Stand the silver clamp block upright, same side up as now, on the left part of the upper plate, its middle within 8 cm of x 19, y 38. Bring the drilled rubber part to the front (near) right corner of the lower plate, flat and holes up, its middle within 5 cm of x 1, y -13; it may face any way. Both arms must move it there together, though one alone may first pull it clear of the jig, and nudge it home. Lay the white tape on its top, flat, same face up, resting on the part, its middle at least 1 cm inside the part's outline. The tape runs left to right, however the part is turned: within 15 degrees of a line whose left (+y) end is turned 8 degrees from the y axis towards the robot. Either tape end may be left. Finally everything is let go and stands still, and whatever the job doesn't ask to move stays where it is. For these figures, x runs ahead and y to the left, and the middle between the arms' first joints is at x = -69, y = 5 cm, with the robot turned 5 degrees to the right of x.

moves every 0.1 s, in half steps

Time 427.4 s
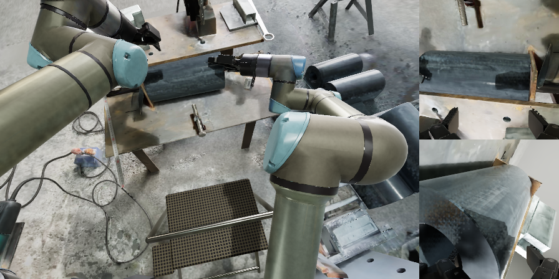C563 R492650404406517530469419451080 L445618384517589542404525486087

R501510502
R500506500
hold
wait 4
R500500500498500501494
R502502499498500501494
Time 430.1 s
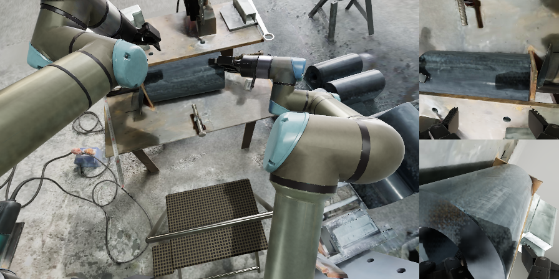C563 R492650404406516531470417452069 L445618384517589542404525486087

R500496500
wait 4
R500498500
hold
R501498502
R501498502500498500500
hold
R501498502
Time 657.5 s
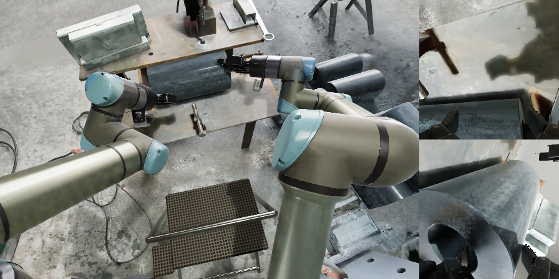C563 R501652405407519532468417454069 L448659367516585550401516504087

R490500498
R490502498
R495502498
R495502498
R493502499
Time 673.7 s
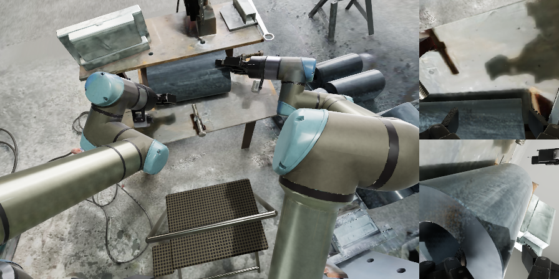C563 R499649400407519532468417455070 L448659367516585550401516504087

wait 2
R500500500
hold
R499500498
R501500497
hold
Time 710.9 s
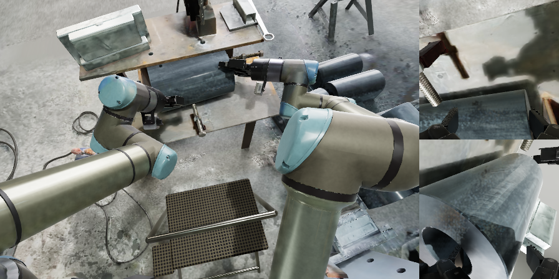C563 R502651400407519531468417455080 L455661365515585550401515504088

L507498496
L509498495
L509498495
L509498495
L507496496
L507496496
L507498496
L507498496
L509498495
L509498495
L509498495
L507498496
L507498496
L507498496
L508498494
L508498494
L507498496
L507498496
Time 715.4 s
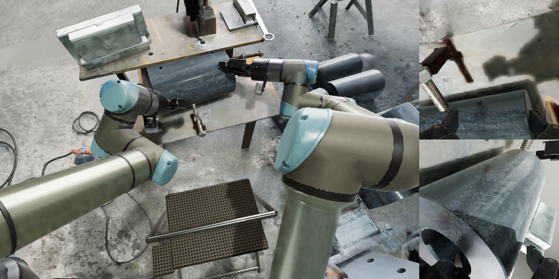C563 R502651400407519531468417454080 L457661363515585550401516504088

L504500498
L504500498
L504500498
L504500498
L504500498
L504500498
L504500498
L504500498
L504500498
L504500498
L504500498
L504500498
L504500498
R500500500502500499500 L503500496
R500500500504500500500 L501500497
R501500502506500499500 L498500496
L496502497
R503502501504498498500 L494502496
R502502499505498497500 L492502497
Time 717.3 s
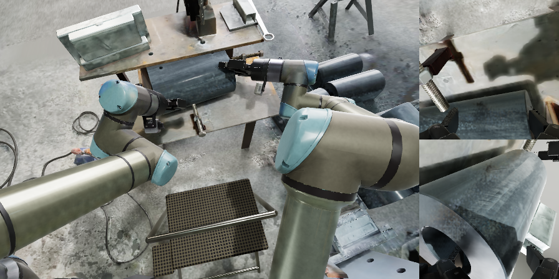C563 R502652400407519531467419452080 L457661362516585550401516505088

R503500501507498496500 L489502497
R501496502508500498500 L488500495
R501496502 L485494488
L480486483
L478484480
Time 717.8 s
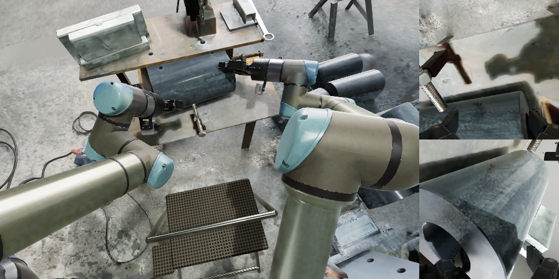C563 R502651400407519532467421448080 L454659360516585550401516505087

R503502501504500498495 L478484480
R503502501504498498495 L477486478
R503502501505498497495 L477484478
L476484479
R500494500 L475484481
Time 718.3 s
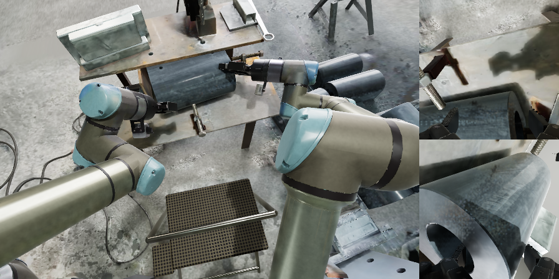C563 R502652400407519531466422447075 L450655356516585550401516505087

R500494500 L473484482
R501494502 L472484485502500495500
L473484487505500488500
L478488491505500488500
L477488494507500487500
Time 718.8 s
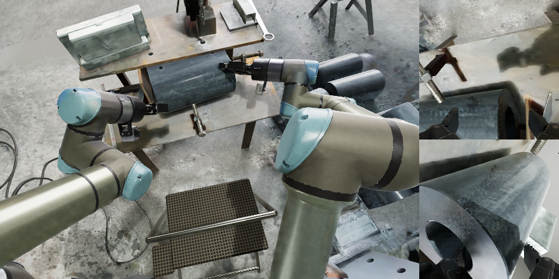C563 R502652400407519531466423446075 L446651353522582552403522506087

L473486496506500486500
L473488496506500486500
L475488495504498487500
L472488494506498486500
L473488496506498486500
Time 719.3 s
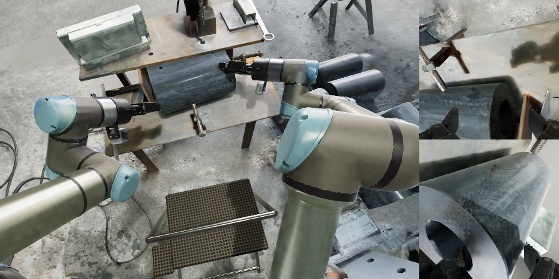C563 R502651400407519531466423446075 L441647352531576557406533507087

L473488496507500487495
R502500499 L473488496506500486495
L473492496505498488495
R500500500500500500495 L473492496506498486500
R500502500500500500495 L473490496506498486500
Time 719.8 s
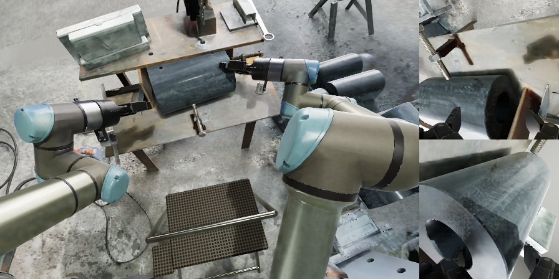C563 R502651400407519531466423446072 L436644351539569561410543509082

R500502500500500500495 L475494495504500487500
L479494499504500487500
L479496502505500484500
L480496506508498480500
L484498508510498479500
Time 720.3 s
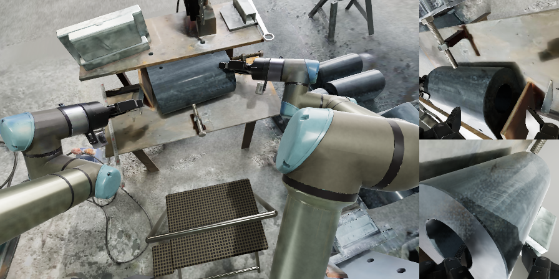C563 R502651400407519531466423446069 L432641352548559565417554512082

L494504514509498478495
L496506518507500478495
L506510524506500481493
L508512525507498483500
L507512519505498488500
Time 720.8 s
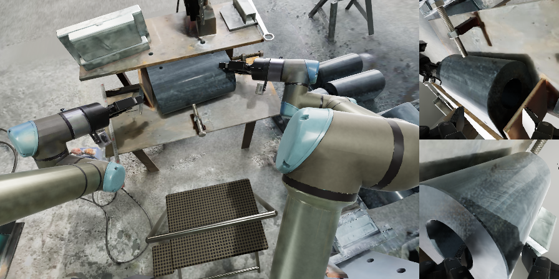C563 R502651400407519531466423446069 L433642356556547568426566516075

L507512519505498488500
L509512522505500488500
L512516523504500487500
L511514521505500488500
L512514523507498487500
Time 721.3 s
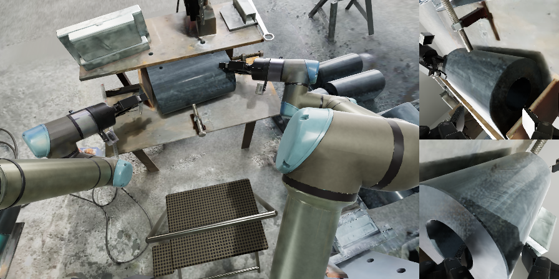C563 R502651400407519531466423446069 L436644361560538570433572519075

L512514523505498488500
L513514520504498487500
L512512519503500487500
L512512519505500488500
L507510514503500492500
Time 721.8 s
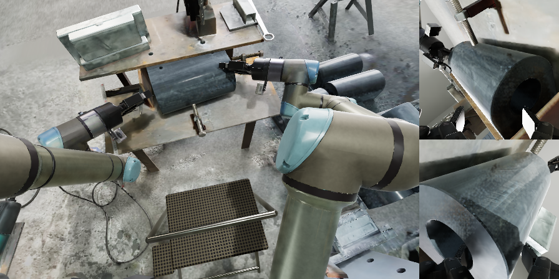C563 R502651400407519531466423446069 L439646366563528572440577522075

L505510513501498493495
L506510512501500493495
L507510514501500493495
L505508511
L502506513
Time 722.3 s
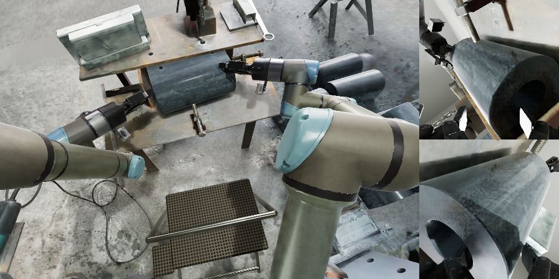C563 R502651400407519531466423446069 L441648368565524572444580523070

L504506512
L504508512
L502508508
L500506509
L502506508
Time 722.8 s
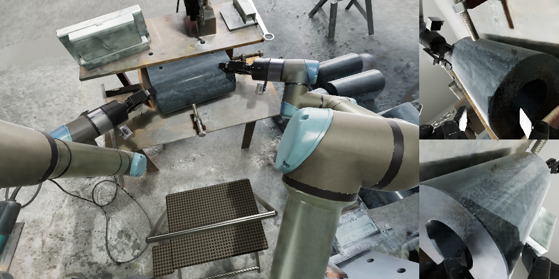C563 R502651400407519531466423446070 L442648370565524572444580523070

L502506508
L501506506
L499506507
L501506506
L500506504
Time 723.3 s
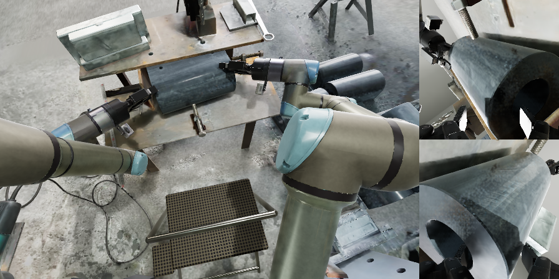C563 R502651400407519531466423446070 L443648372565524572444580523070

L500504504
L498506505
L499506507
L501506506
L500504504
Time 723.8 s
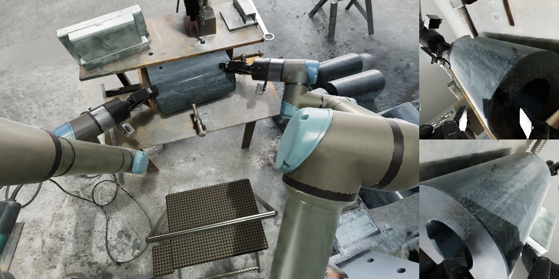C563 R502651400407519531466423446070 L443649373565524572444580523070

L500506504
L498506505
L499506507
L500506504
L499506503
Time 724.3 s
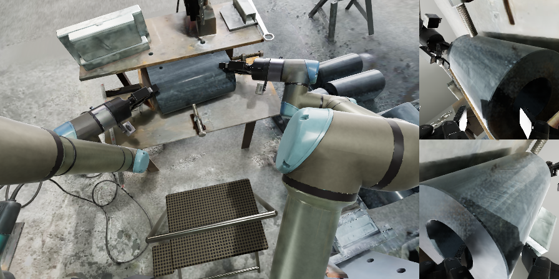C563 R502651400407519531466423446070 L443649374565525572444580523070

L498504501
L498504501
L498504501
L498502501
L498502501
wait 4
L502502499
L504504498
L506508499
L508508498
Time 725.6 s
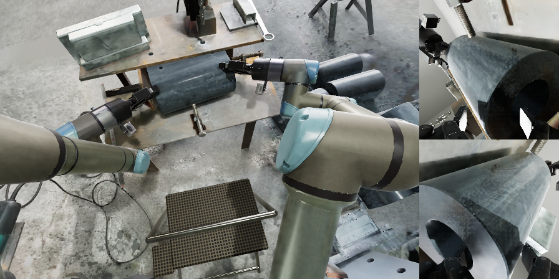C563 R502651400407519531466423446070 L444650374564525572444580523070

L509508500
L510504502
L509504504
L510502506
L508502507
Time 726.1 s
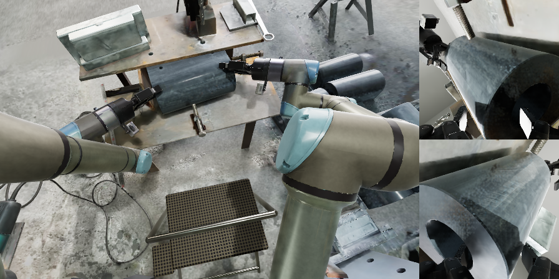C563 R502651400407519531466423446070 L445651375564525572444580523070

L508502507
L506502508
L508502507
L508502507
L507502505
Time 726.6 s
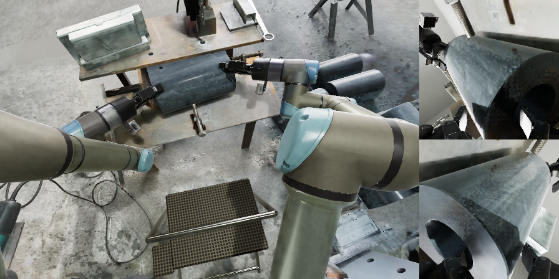C563 R502651400407519531466423446070 L446651376564525572444580523070

L507504505
L507504505
L508502507
L508502507
L506502504
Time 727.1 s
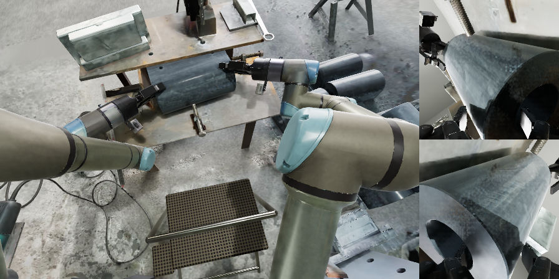C563 R502651400407519531466423446070 L448652378564525572444580523070

L505502502
L505502502
L506502504
L505502504
L505500504
L505500504
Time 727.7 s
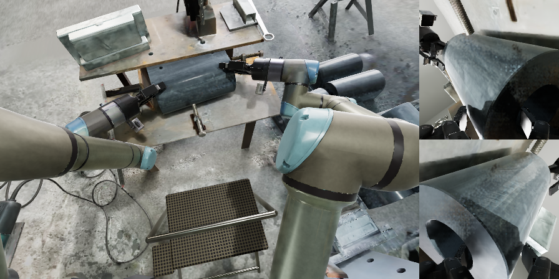C563 R502651400407519531466423446070 L448652379564525572444580523070

L505500504
L505500504
L504500503
L504500503
L504500503
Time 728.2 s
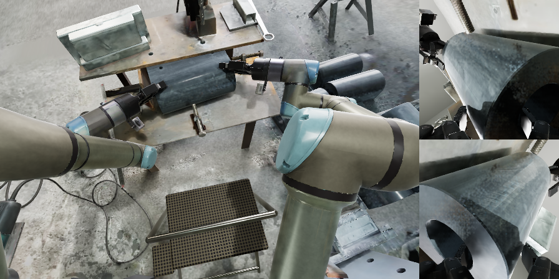C563 R502651400407519531466423446070 L449652380564525572444580523070

L502498504
L502500504
L501498502
L501498502
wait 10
R500498500 L500498500
L500496500
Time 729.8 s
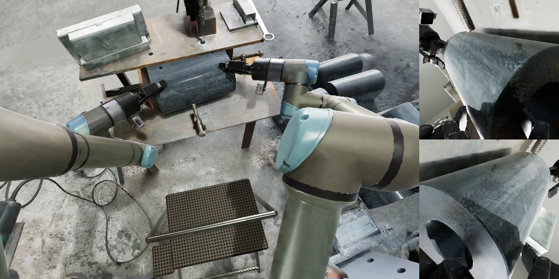C563 R502651400407519531466423446070 L449651380564525572444580523070

R500496500 L500496500
R500496500 L500496500
R500494500
R500494500
R500494500
R501492502 L500500500
R501492502
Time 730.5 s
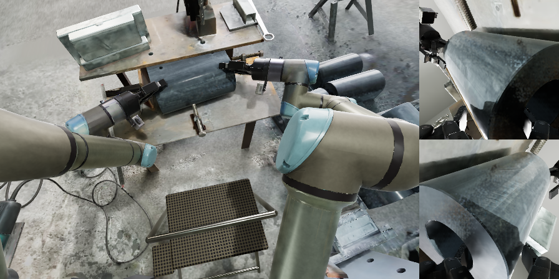C563 R502651400407519531466423446070 L449650380565525572444580523070

R500492500 L500498500
R500492500
R500492500
R500496500
R500496500 L500496500
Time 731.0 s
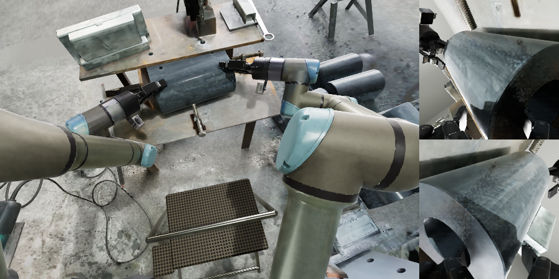C563 R502650400407519531466423446070 L449650380564525572444580523070

L500496500
R500496500 L500496500
L500496500
L500496500
L500496500
R500496500 L500496500
R500496500 L500496500
R500496500 L500496500
L500496500
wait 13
L501496502
L501494502
R500496500 L501494502
R500494500 L501492502
R500494500 L500492500
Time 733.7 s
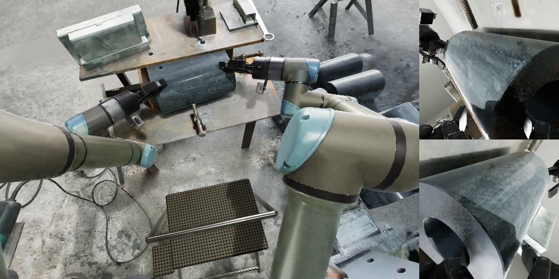C563 R502650400407519531466423446070 L449650380564525572444580522071

R500494500 L500494500
R500496500 L500494500
R500496500 L500496500
R500496500 L500496500
R500496500 L500496500
R500496500 L500494500
R500496500 L500494500
R500494500 L500494500
R500494500 L500494500
R500496500 L500494500
R500496500 L500496500
R500496500 L500496500
R500496500 L500496500
R500496500 L500496500
R500496500 L500496500
L500496500
hold
hold
hold
hold
R500498500
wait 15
R501494502
R501492502 L502496499
R503490501 L503496501
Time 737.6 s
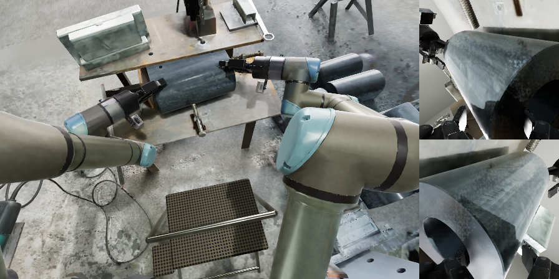C563 R502649400407519531466422447070 L449649380564525572444580522071

R503488501 L503496501
R504488500 L503496501
R506486499 L503496501
R506486499 L503496501
R506486499 L503498501
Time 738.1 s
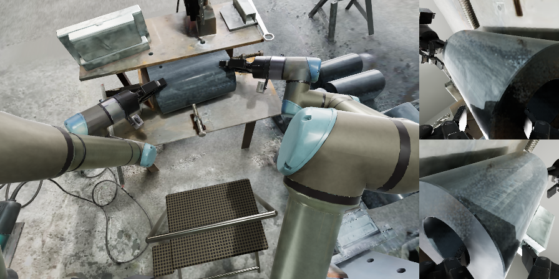C563 R503649400407519531466422447070 L449649380564525572444580522071

R508488498 L503498501
R508488498 L503498501
R508488498 L503498501
R500500500500500500500 L500500500
hold
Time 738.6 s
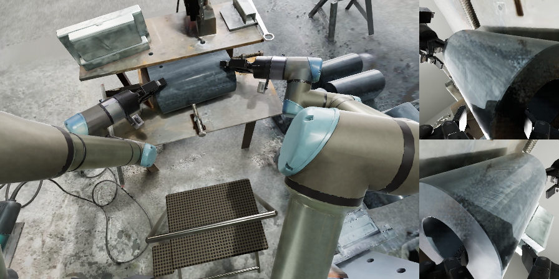C563 R503648399407520531466422447070 L449649380564525572444580522071

R498504501 L491500496
R498506501 L491502496
R500508500 L492504497
R500510500 L485504497
R493508508 L476506492
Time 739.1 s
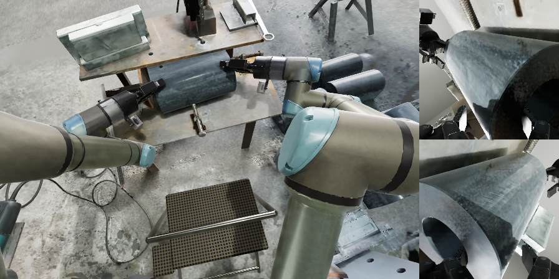C563 R503649399407519531466423447070 L448649379565524572444580523070

R489506517 L470506490
R489504514 L470506490
R493506504 L482508491
R495506498 L493510495
R495508498 L501510497
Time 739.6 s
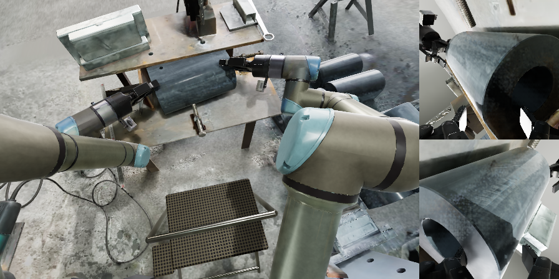C563 R503649402407520532465423447070 L443648378564524573444579523070

R497508499 L502510499
R497510499 L500508500
R497508499 L500508500
R497506499 L500504500
R496506497
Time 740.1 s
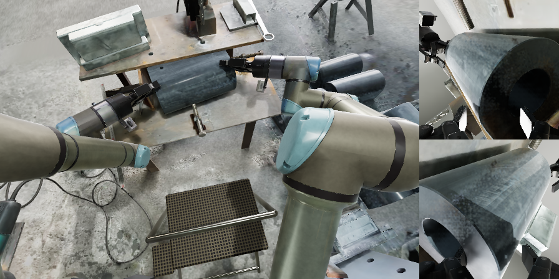C563 R503650402407520532465423447070 L443649378565525572444580523070

R496506497
R495506498
R496508497 L504502500
R496512497 L510504497
R496514497 L514506497
R496516497 L516508496
R496516497 L514508497
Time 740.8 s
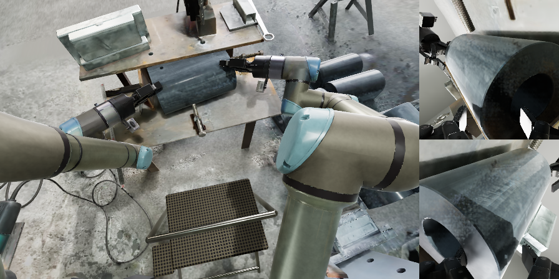C563 R503650402407519532466423446070 L446650378564525572444580523070

R495518498 L512508496
R496516500 L510506497
R496516500 L508508498
R497514499 L508506498
R497516499 L506506499
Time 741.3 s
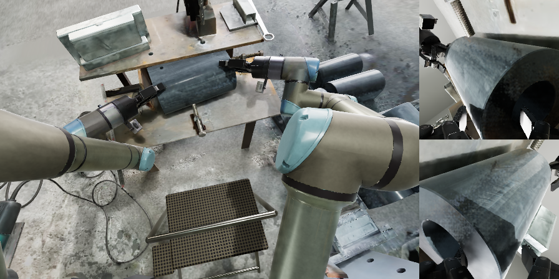C563 R502650401407519531466423446070 L447652377564525572444580523070

R500512500 L507504501
R500508500 L505504502
L508502503
R500504500 L508502503
L508502503
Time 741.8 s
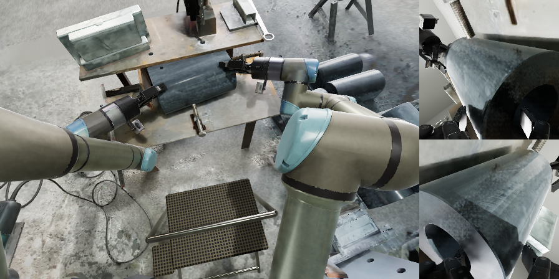C563 R502652401407519531466423447070 L449652378564525572444580523070

L506500504
R498504501 L508500503
R498506501 L508500503
R498506501 L506500504
R497506499 L505500504
